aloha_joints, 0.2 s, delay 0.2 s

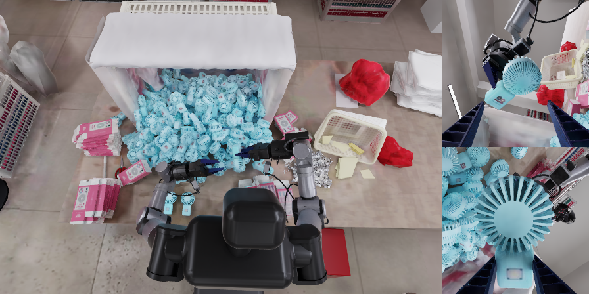R joints -39 -27 -2 -94 -89 89 79, 411 -25 348, 3 89 -46, -70 35 63, 43. L joints -24 30 -14 -63 142 85 -75, 363 62 296, 4 -96 27, -6 -28 -96, 83. Camera -8 58 1348, 41 0 -91, 2 -100 1
[-0.418, 0.518, -0.239, -1.091, 2.484, 1.489, -1.303, 0.81, -0.689, -0.472, -0.040, -1.645, -1.557, 1.553, 1.386, 0.41]

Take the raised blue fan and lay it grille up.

[-0.445, 0.678, -0.224, -1.095, 2.397, 1.519, -1.268, 0.81, -0.741, -0.470, -0.041, -1.546, -1.597, 1.588, 0.506, 0.00]
